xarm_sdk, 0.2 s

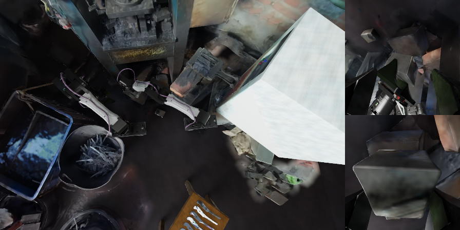R 337 217 200, 28 26 -92, 80 -59 8, 79. L 278 397 278, -12 -29 -95, 85 46 -25, 86. Camera -92 -2 1323, 18 -6 -98, -10 -99 4
right.set_servo_cartesian([336.8, 216.5, 200.5, 175.1, -22.0, 55.6])
right.set_gripper_position(771)
left.set_servo_cartesian([278.1, 397.3, 277.7, -165.4, 10.9, 121.1])
left.set_gripper_position(842)

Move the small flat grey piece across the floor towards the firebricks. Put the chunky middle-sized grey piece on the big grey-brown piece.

right.set_servo_cartesian([330.3, 206.8, 181.1, 176.0, -19.8, 55.7])
right.set_gripper_position(372)
left.set_servo_cartesian([278.4, 397.4, 277.8, -165.3, 10.9, 121.1])
left.set_gripper_position(850)
